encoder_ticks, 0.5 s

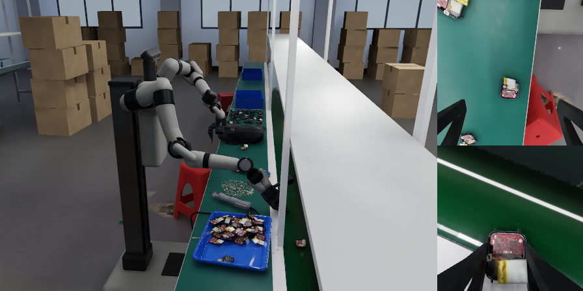R joints -19 20 0 -73 -5 40 -38, 614 -295 18, 58 24 -78, 40 -92 1, 35. L joints -53 73 -75 -141 -7 59 -56, 299 190 135, 0 2 -100, -100 -3 0, 89. Camera 513 -1747 819, -11 93 -34, 99 12 0
1835,2275,2047,1220,1990,2507,1619,35,1445,2884,1192,442,1966,2718,1405,89

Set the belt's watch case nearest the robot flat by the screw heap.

1846,2304,2044,1139,2008,2575,1609,24,1443,2881,1195,445,1966,2717,1401,89
